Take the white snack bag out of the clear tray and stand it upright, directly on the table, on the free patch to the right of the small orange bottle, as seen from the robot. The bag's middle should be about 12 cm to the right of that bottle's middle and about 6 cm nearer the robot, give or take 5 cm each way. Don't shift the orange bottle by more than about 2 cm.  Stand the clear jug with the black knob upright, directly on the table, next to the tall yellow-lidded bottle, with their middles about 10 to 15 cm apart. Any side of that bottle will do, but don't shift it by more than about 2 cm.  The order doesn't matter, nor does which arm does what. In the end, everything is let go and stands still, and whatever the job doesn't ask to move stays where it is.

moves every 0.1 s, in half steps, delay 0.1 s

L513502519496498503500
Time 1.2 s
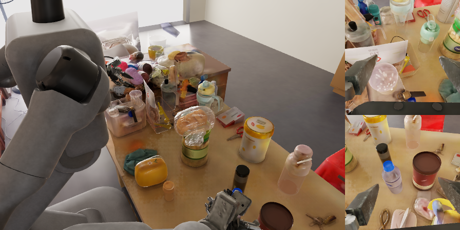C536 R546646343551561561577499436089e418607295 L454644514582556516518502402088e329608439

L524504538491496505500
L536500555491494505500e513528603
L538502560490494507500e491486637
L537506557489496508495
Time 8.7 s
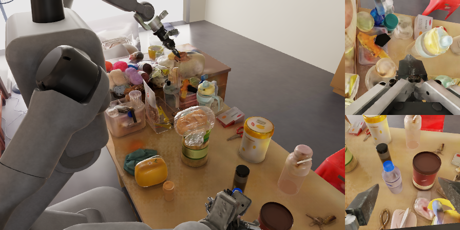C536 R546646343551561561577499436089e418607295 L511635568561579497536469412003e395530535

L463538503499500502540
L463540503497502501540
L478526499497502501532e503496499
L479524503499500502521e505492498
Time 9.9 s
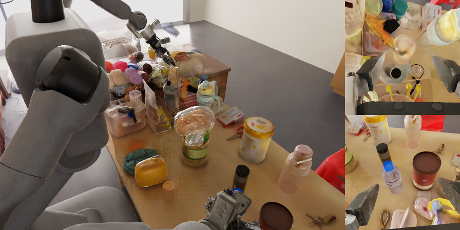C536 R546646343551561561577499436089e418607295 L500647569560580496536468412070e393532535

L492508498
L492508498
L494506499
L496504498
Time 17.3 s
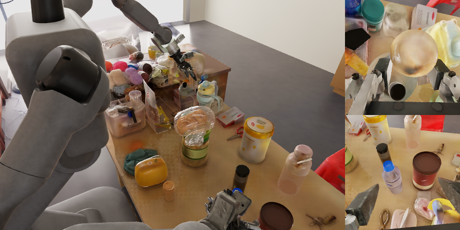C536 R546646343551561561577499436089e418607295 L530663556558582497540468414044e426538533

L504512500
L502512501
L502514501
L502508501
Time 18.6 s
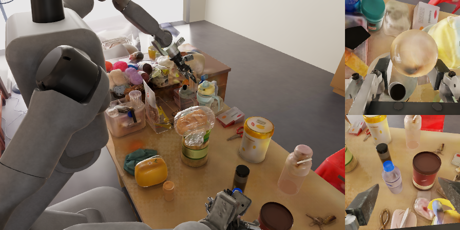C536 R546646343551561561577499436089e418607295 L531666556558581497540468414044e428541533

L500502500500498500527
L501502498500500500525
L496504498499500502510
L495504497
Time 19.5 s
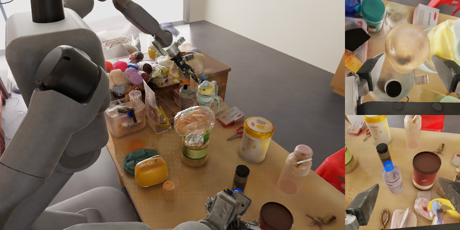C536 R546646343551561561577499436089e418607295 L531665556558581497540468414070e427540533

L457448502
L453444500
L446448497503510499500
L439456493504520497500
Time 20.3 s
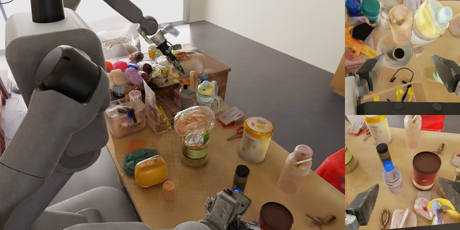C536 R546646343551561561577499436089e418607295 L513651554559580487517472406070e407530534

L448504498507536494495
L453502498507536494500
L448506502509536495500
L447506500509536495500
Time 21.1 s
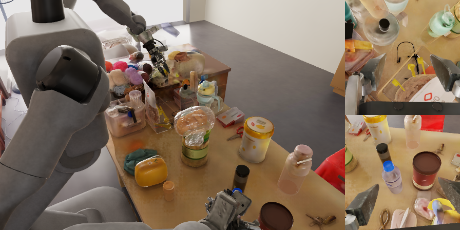C536 R546646343551561561577499436089e418607295 L493652551552578465462485409064e399532535

L447506500509536495494e480514504
L449506496507536494500
L451506497507536494500
L447508500507536494500
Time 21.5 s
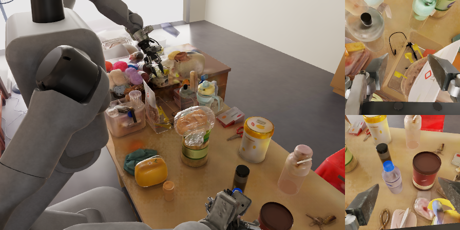C536 R546646343551561561577499436089e418607295 L483652550544579456437492422058e397534536

L445510499509536495500
L446510497509534495500
L468506498504520497500
L473502501504518497494
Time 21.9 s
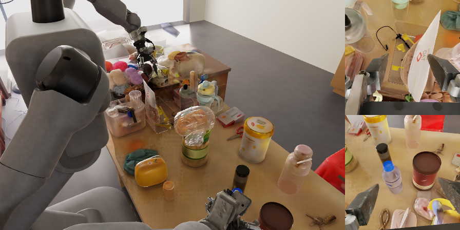C536 R546646343551561561577499436089e418607295 L474653548535580451420499440058e396535536

L470504497505522498494e481514502
L470504497505520498495e474516503
L484500497502512496500
L486502496501512498500
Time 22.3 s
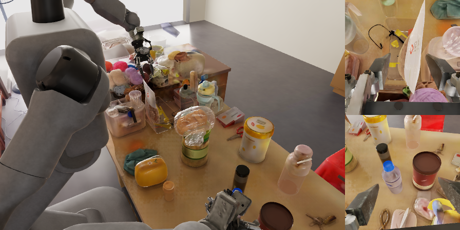C536 R546646343551561561577499436089e418607295 L469653548530581449412502452053e393536536

L484504497501512498500
L483504499503510499500e479516501
L485504499503508499500e472518502
L489502495501508498500
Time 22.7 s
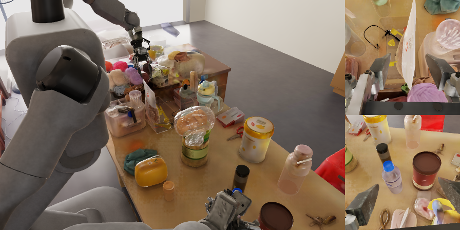C536 R546646343551561561577499436089e418607295 L466653548526582448409504459052e391538537

L487502494501510498500
L489502495501506498500
L493502497e484514501
L497502496e488512501
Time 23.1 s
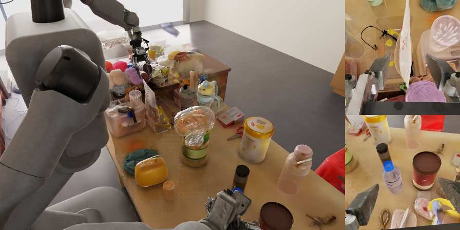C536 R546646343551561561577499436088e418607295 L464653548525582448407505464052e389539537

L500502496
L497504496
L499502497
L499502497
L498502499
L498502499
L503518488499500502494
L507536477499500502494
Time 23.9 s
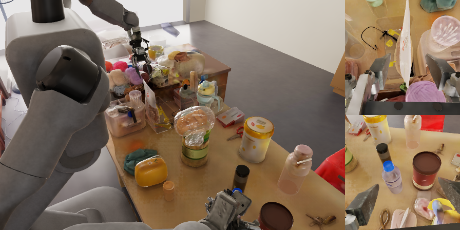C536 R546646343551561561577499436088e418607295 L464654547525582448407505464052e388540537

L509548467499500502490
L509550462499500502493e505526504
L510550460499500502489e504530506
L514550460498498499492
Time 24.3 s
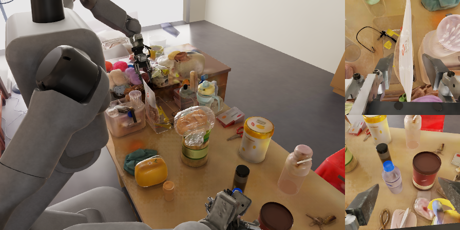C536 R546646343551561561577499436088e418607295 L467662542525582449407505464042e391543538

L508542468497498501492
L504532473
L502518486499500502465
L499508493500500500467e495510502
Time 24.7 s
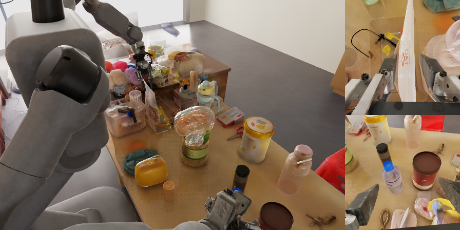C536 R546646343551561561577499436088e418607295 L469669537525582448407505463028e393546538

L498502499500500500477e491508500
L497502496500500500495
hold
hold
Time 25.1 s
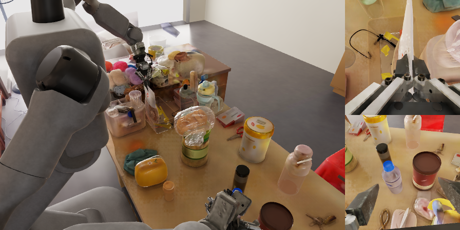C536 R546646343551561561577499436088e418607295 L469670537525582448407505463005e392547538

hold
hold
L501482498
L501462498
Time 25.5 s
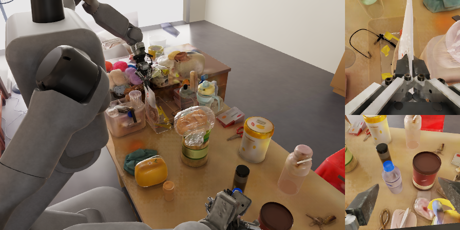C536 R546646343551561561577499436088e418607295 L469669536525582448407505463005e392546538

L505442498
L508434497
L508432497
L508432497e461496493
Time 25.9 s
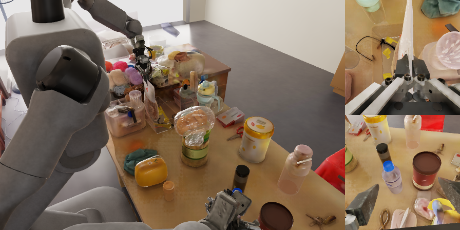C536 R546646343551561561577499436088e418607295 L469659536524582448407504463005e386544537

L508432497e464498492
L512428497
L512432497
L511438496
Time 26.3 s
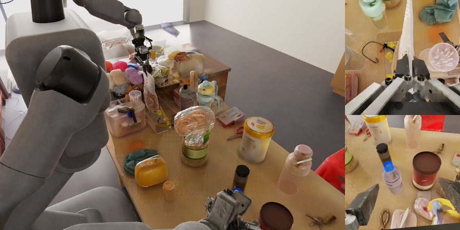C536 R546646343551561561577499436088e418607295 L470646536524582448407504463005e379542536

L507464499
L507484499
hold
hold
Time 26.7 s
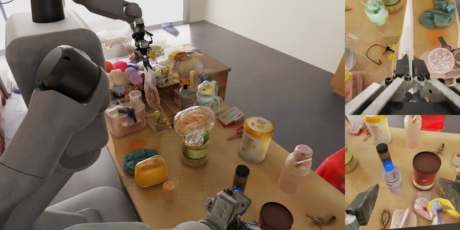C536 R546646343551561561577499436088e418607295 L471640535525582448407505463005e377541535

hold
L509498476498504499496
L518498449497508501496
L524498430499512502496
L524500425499512502496
L523500427499512502496
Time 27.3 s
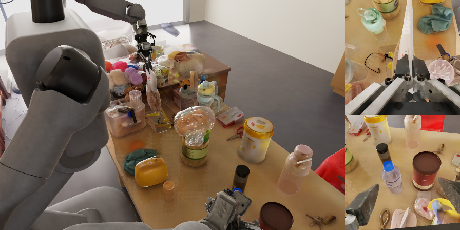C536 R546646343551561561577499436088e418607295 L474640526522582447406504467005e380540535

L521500426499512502496
L520500423500512500496
L518502424499510502496
L513502425499510502496
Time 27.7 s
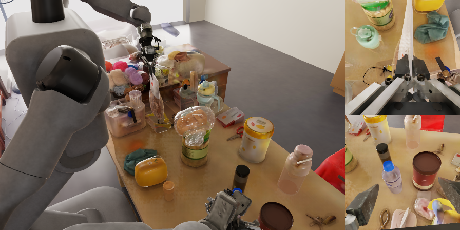C536 R546646343551561561577499436088e418607295 L479640512518582445403504474005e385537536

L513500425499510502496
L510500423497508501496
L508500422497506501496
L503502422499506502496
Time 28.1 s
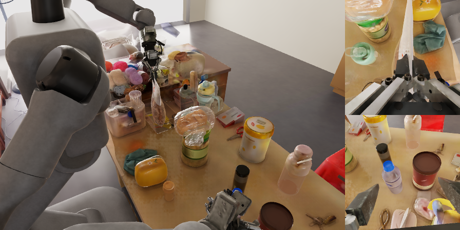C536 R546646343551561561577499436088e418607295 L482639497514582444402503479005e390535536

L502500421
L498500420
L494500420
L494500420
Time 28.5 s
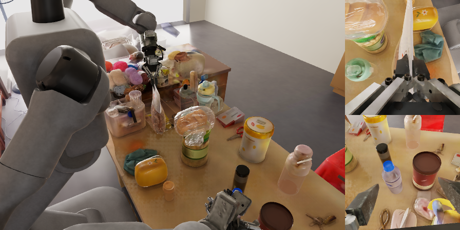C536 R546646343551561561577499436088e418607295 L482640483513582444402502480005e393533536

L493500421
L491500421
L491500421
L491500421e530506503
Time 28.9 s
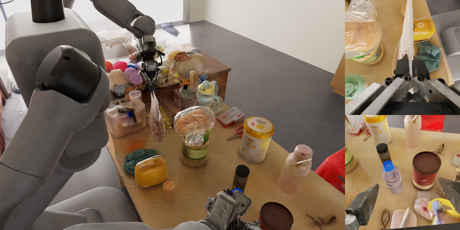C536 R546646343551561561577499436088e418607295 L482640468513582444402502480005e397532535

L491500421e534506503
L494500420498502504496
L495500420
L499500422
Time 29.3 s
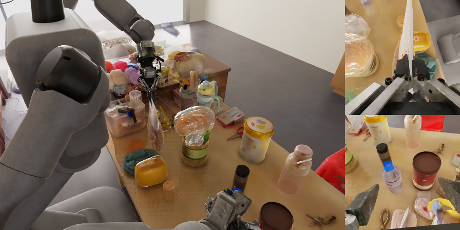C536 R546646343551561561577499436088e418607295 L481640453512582444402501480005e404532535

L499500422
L499500422
L502502421e562512491
L503500424e564514490
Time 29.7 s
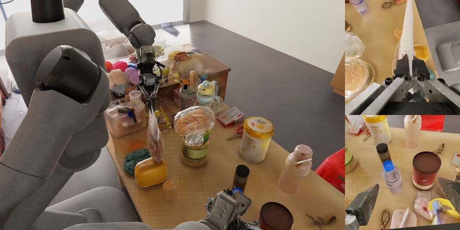C536 R546646343551561561577499436088e418607295 L482640439512582444402501480005e415531533

L505500423
L510500423
L512500424499502502496
L512500424
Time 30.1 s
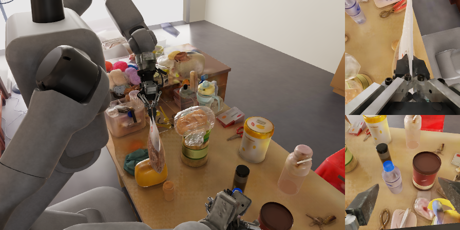C536 R546646343551561561577499436088e418607295 L484640424512582444402500480005e429533530

L517500426
L516500428
L519500427499500502496e576492452
L517500426e576486443
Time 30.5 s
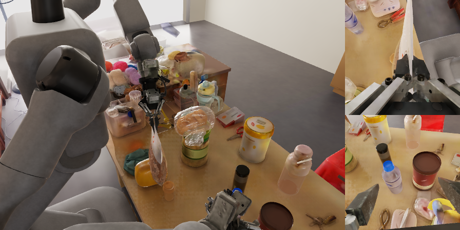C536 R546646343551561561577499436088e418607295 L487640409511582444402499480005e444535523

L522498431
L522498429
L520500425
L518498424
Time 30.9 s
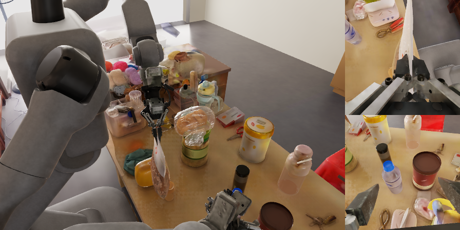C536 R546646343551561561577499436088e418607295 L490640395510582444402499480005e457534513

L519498427499500502496e555504440
L521498426e552504436
L523498427
L524512430
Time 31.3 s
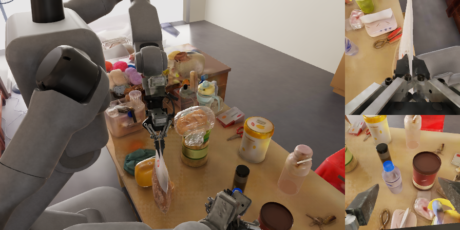C536 R546646343551561561577499436088e418607295 L493640381509582444402498481005e468537501

L519528432
L516532441
L510544460
L502560477496498505496
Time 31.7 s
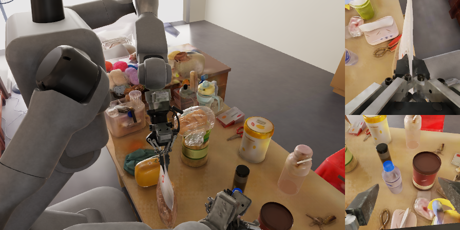C536 R546646343551561561577499436088e418607295 L497645370510583445402499481005e475550494

L498572490
L498570495
L498560495
L497550496
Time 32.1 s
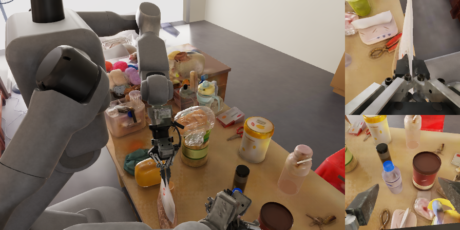C536 R546646343551561561577499436088e418607295 L497658368509582444402498481005e475567494

L497540496
L497532496
L498526495
L498520495
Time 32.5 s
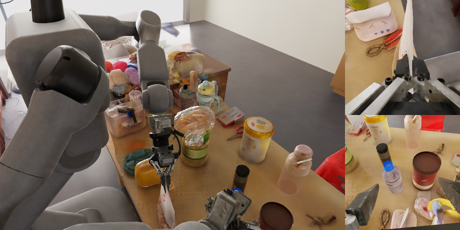C536 R546646343551561561577499436088e418607295 L497666368509583444402497480005e474574494

L498516495
L500514496
L500514496
L500514496
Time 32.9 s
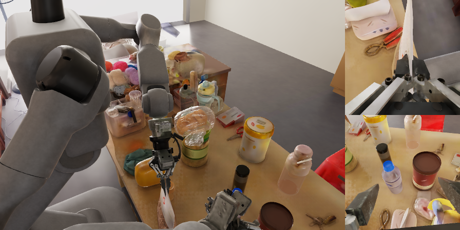C536 R546646343551561561577499436088e418607295 L497669368509583444402497480005e474577494

L497514496
L497510496
L500504496
L500500496
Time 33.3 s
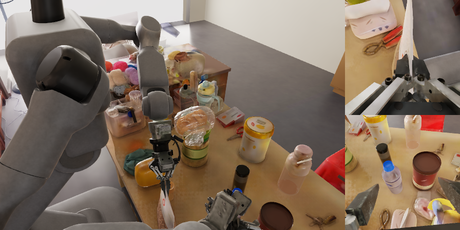C536 R546646343551561561577499436088e418607295 L497671368509583444402497480005e473578493

L500500496
L500500496
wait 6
L498498499498500499540
L500500500498500499540
L499502502500500500540
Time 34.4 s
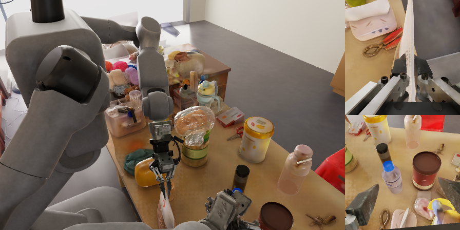C536 R546646343551561561577499436088e418607295 L497671367509582443402497480020e473579493

L500502504502500501521
L499502506502500501508
L500502504
L500502504
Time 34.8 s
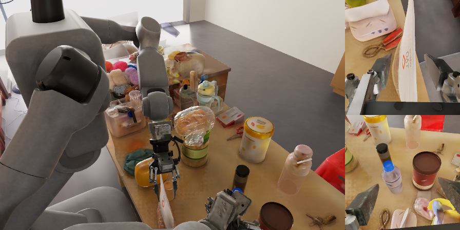C536 R546646343551561561577499436088e418607295 L497671367509582443402497481049e473579493

L500502504
L500502504
L499484513502500501509
L497468521502500501509
L499450526501500498517e504428520
L495444529501500498513e505410518
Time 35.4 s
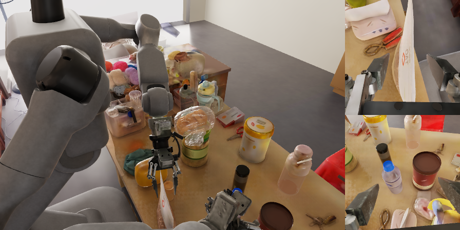C536 R546646343551561561577499436088e418607295 L496667369508582443402496480058e473575495

L497442534502502496520
L495444533501500498514
L497446530500500500518e491424520
L494448526500500500512e492418512
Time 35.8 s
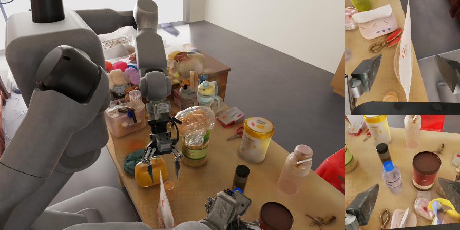C536 R546646343551561561577499436088e418607295 L495655374509582443402496480079e472562500

L501472521504500497508
L499492511
hold
hold
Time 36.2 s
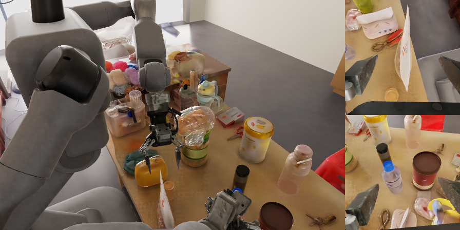C536 R546646343551561561577499436088e418607295 L495650377509582443402497480088e472553501

hold
hold
hold
hold
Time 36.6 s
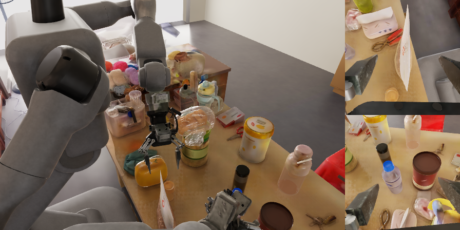C536 R546646343551561561577499436088e418607295 L495650377509582444402497480088e472553501

hold
hold
hold
hold
